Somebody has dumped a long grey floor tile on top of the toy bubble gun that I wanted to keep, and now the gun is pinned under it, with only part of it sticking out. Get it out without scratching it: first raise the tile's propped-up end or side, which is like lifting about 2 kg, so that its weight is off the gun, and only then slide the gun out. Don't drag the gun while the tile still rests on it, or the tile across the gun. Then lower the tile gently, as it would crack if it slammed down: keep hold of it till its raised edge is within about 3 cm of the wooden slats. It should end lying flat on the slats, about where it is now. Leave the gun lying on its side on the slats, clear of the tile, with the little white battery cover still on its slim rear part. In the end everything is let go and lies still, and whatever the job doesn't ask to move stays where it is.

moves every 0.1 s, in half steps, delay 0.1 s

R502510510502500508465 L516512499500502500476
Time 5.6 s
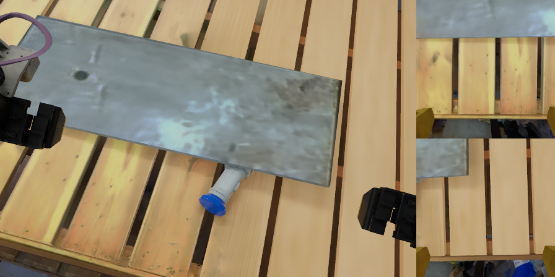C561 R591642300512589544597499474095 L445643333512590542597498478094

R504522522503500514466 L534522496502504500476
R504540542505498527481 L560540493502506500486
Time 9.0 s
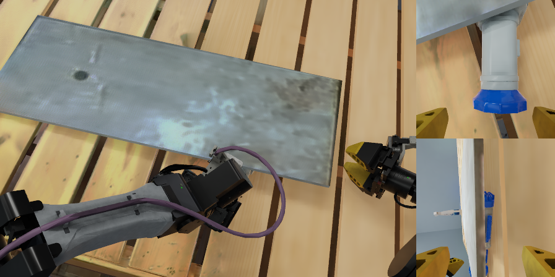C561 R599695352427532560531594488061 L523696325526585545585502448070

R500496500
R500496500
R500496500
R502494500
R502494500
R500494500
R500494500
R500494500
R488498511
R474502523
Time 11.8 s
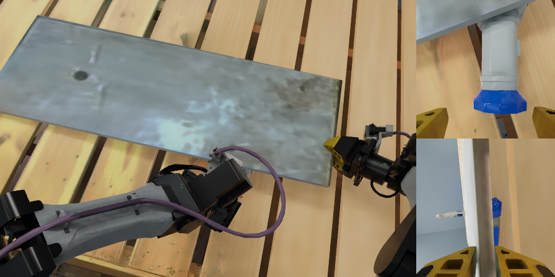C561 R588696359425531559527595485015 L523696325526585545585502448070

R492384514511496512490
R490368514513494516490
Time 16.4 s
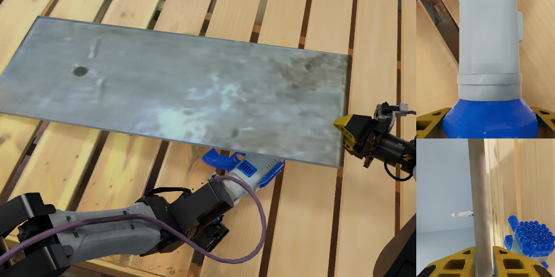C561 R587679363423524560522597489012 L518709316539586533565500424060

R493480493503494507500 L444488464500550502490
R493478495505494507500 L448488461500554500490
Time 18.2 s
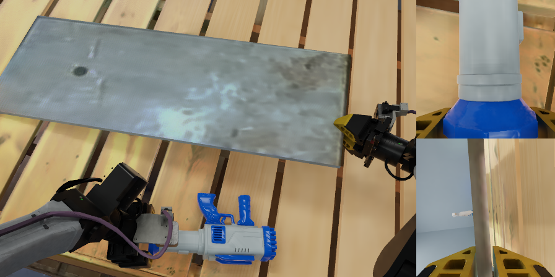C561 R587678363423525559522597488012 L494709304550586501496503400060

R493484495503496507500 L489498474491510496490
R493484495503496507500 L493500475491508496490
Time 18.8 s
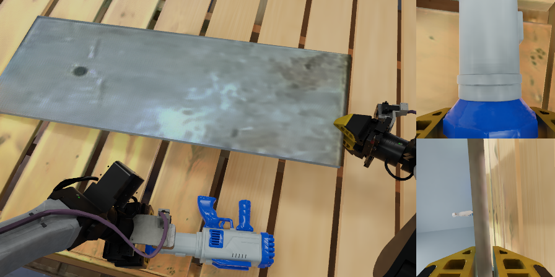C561 R587678363423525559522597488012 L493709304551586499492504400060

R493486495503496507500 L495500476489502498490
R493486495503496507500 L495500476489502498490
R495486495505496507500 L496500480489502498490
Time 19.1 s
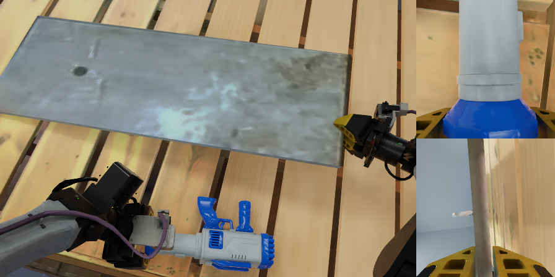C561 R587678363423525559522597488012 L493709303551586499492503400060

R493486495505496507500 L497500484491502498490
R493486495503496507500 L498500488494500499490
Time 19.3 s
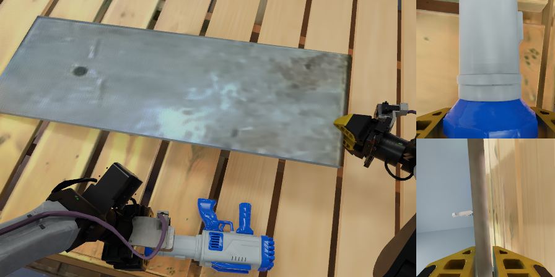C561 R587678363423525559522597488012 L493709302552585497491502400060

R493486495503496507500 L498500492
R493486495503496507500 L499500494
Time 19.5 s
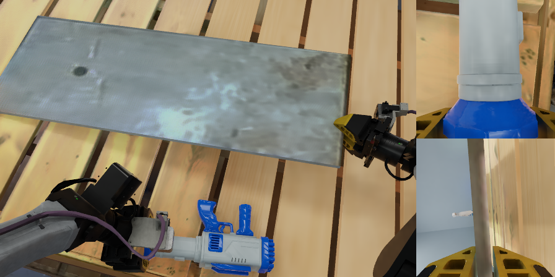C561 R587678363423525559522597488012 L493709302552585496491501400060

R493486495503496507500
R493486495503496507500
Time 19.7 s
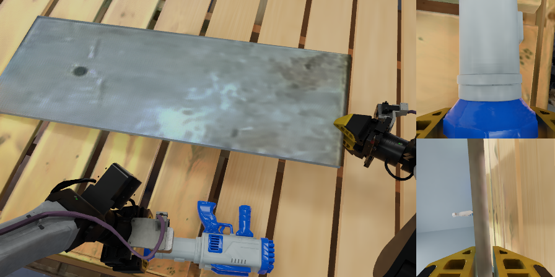C561 R587678363423525559522597488012 L493709301552585495491500400060

R495486495503496507500
R495486495503496507500
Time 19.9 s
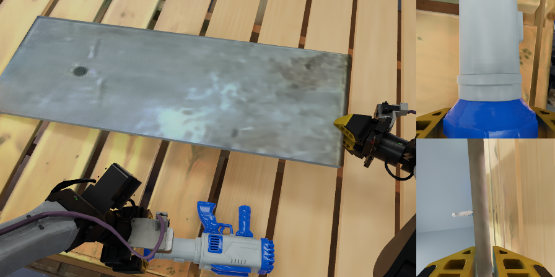C561 R587678363423525559522597488012 L493709301552585495491500400060

R495496495503496506500 L498500502500500500529
R497504494504496501500 L498500502500500500529
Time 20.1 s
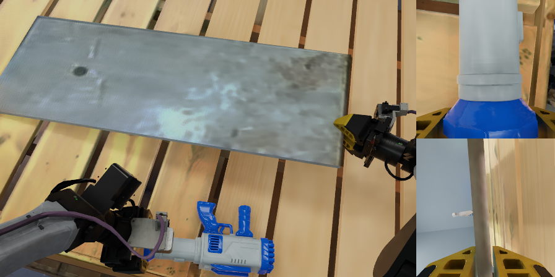C561 R587678363423525559522597488012 L493709301552585494491499400068

R499522494504496497500 L499500504502500500520
R503540493502496491500 L502498510
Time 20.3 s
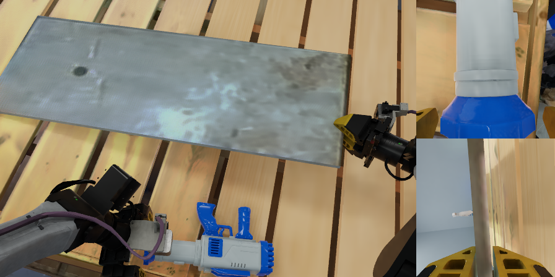C561 R587678362423525559522597488012 L492709300552585492491496400088

R505564493499496486500 L502486512506500501500
R509588494498498480505 L502472512506500501500
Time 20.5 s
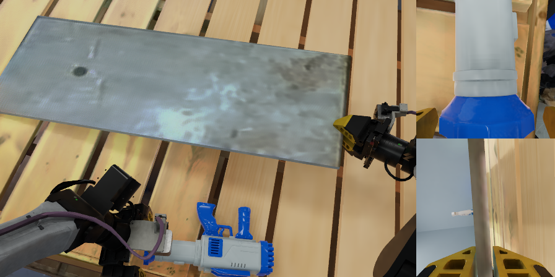C561 R587679361423525558524597489012 L492709299552585492491496400088

R514612497495498473500 L500450512
R518638499492500467500 L501430514506500499500
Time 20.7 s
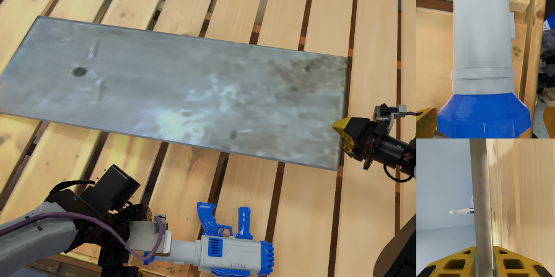C561 R587680361423528558526596490012 L492706299552585492491497400088

R520658498489500465500 L497416515506500499500
R518648499490500469500 L494440509
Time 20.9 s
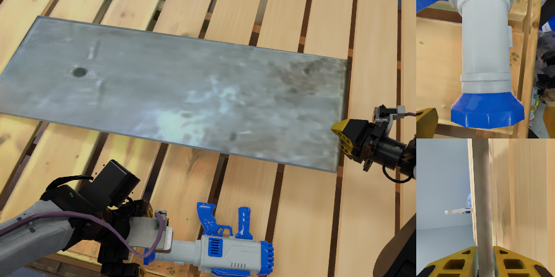C561 R587683360424530558529595488013 L492700301553585495492499400088

R520660500490500467500 L489440504
R518640501492500469505 L490464500
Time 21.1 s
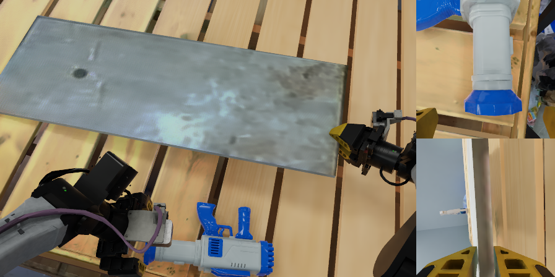C561 R587686360425532557530594487014 L492697301553585494492498400088

R520644500491500465500 L489450504
R520648500491500463500 L489444506
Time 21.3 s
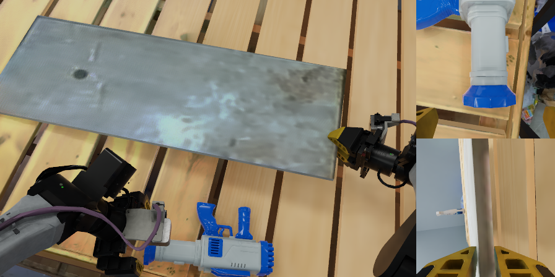C561 R588689360425534557532594486015 L491695300552585493492497400088

R521644502491500465505 L489444506
R521646502491500463500 L491450506
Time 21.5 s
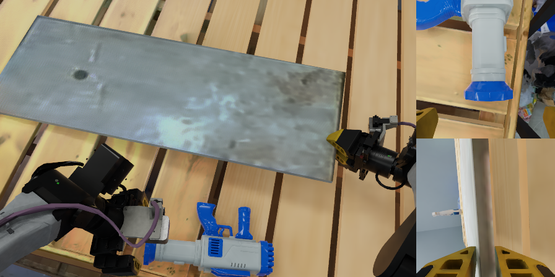C561 R588693360426536557534593485016 L490690301552585494493498400088

R519644502493500463500 L490460502
R518640501493500463505 L493466503
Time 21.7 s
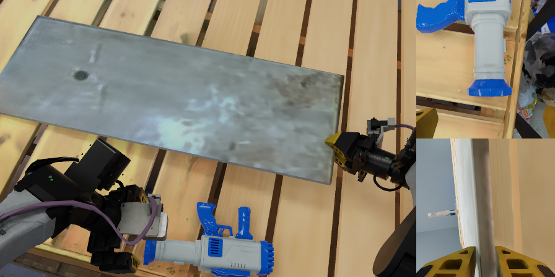C561 R588695360427538557536592485016 L489688301552585493492497400088

R516636501493500463500 L497472505
R517632503493498465500 L499478506
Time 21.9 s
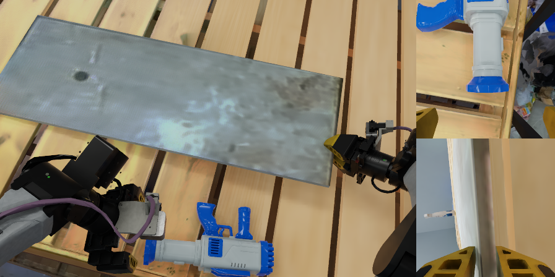C561 R589697359428540558538591484017 L488687300551586493492496400088

R517630503493498465500 L502482508506502499500
R515624501494498467505 L502482510506502499500
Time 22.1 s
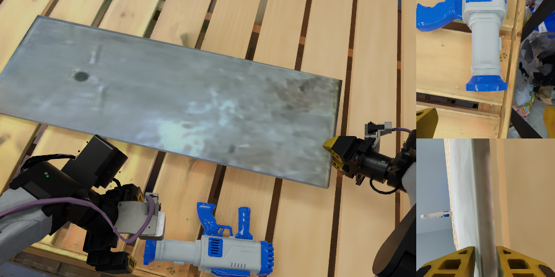C561 R589698359429540558538591484017 L488687300551586492492496400088

R515624501493498465500 L504482511507502497500
R515626501493498465500 L504482511507502497500
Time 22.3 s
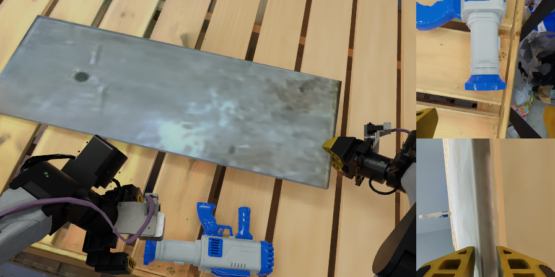C561 R589700359429541558539591484018 L488687300551586493492496400088

R515622501491498465500 L504486511507502497500
R515620501492498467500 L502492508
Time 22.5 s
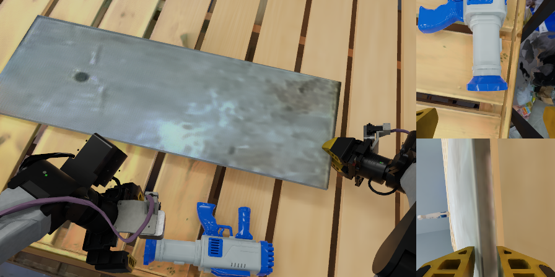C561 R589700359429541558539590484018 L489686301552585494491498400088

R515618501492498467500 L501496504
R513616502492498467500
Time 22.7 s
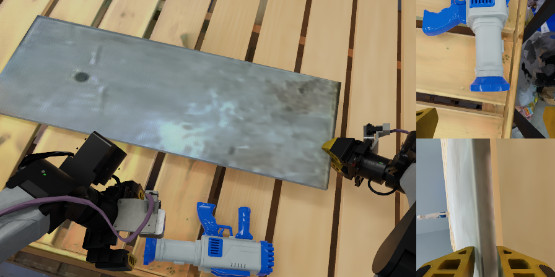C561 R589700360429541558540590484018 L489685301552585494491499400088

R513616502494498467500
R512616500494498467500
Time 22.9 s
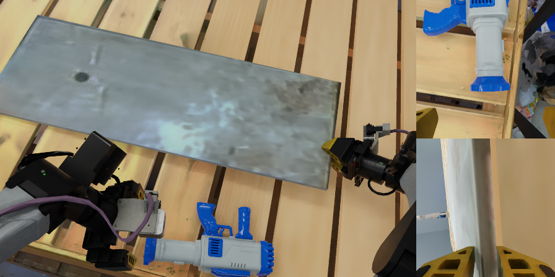C561 R589702360430542558540590484018 L489685301552585494491499400088

R512610500492498469500
R512594498492498471505
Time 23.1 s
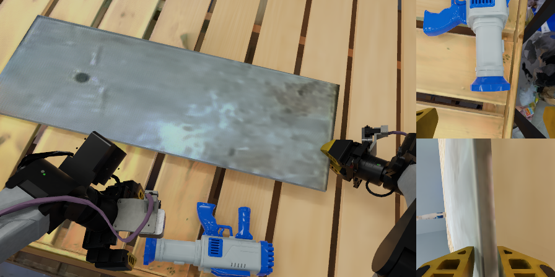C561 R589707360430543557542589484019 L489685301552585494491499400088

R509570496493498473500
R509554496493498475500
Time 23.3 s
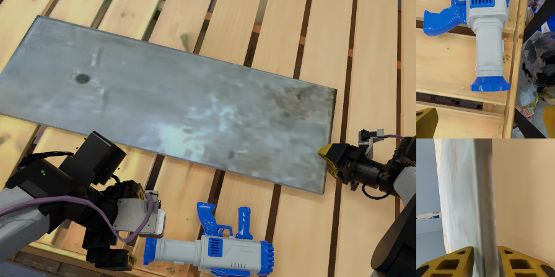C561 R590708360430543557542589484019 L489685301552585494491499400088

R509554496493498475500
R509554496489498463500
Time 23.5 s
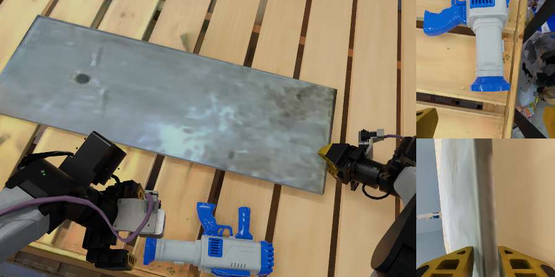C561 R590708360430543557542589484019 L489685301552585494491499400088

R509554496487498452500
R511548496486498450500
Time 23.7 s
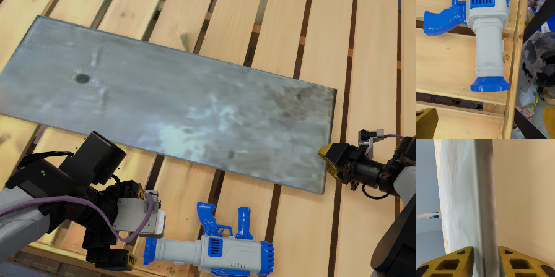C561 R589708360430544557543589484020 L489685301552585494491499400088

R513546495486500448505
R515542495485500452514
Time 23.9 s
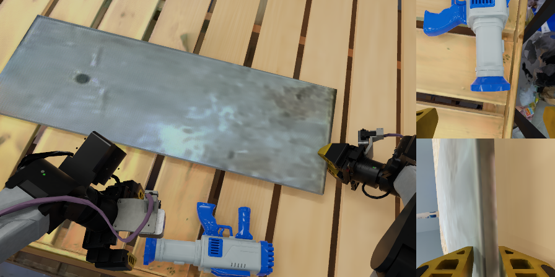C561 R589708360433548556549586484022 L489685301552585494491499400088

R519536492486502460509
R525534491486502470505
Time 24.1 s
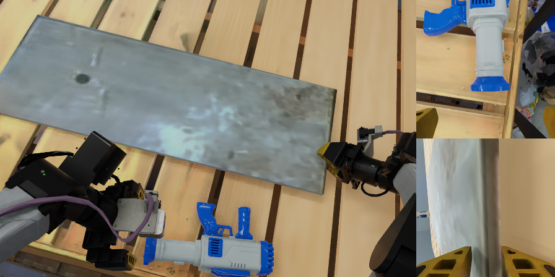C561 R589708360437555555557581484030 L489685301552585494491499400088

R536534487488504482500
R544528485489504488500
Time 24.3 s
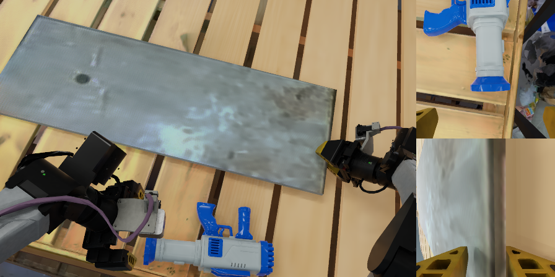C561 R589708360439559553561578484029 L489685301552585494491499400088

R553526482491506494500
R565522479493508497500
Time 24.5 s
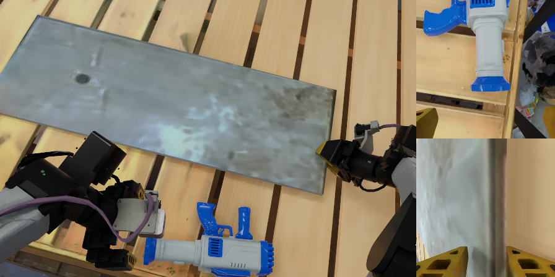C561 R589708360439560552562577484029 L489685301552585494491499400088

R575518477494508499500
R596500471494510499500
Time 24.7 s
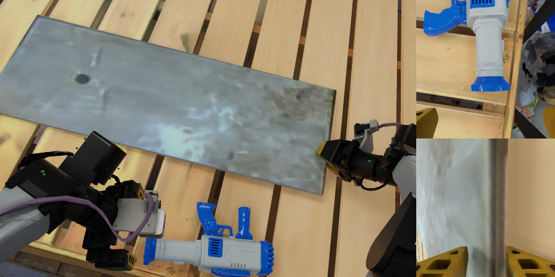C561 R590708360439561550563576485029 L489685301552585494491499400088

R616482466494512501500
R613454464496514503516
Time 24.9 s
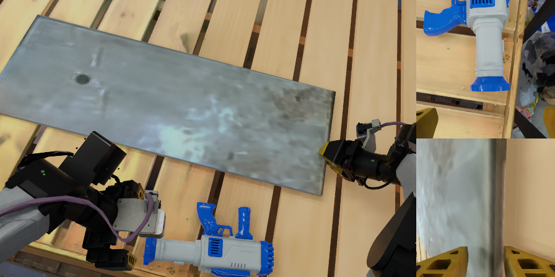C561 R600703361442560555566574489032 L489685301552585494491499400088

R585444457489512508516
R538466446472510515510
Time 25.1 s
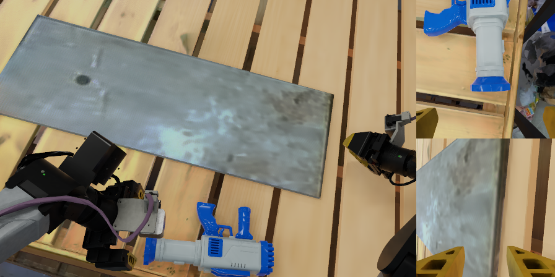C561 R608695362445558560569572493044 L489685301552585494491499400088

R512470447467508519500
R505500450465508521500
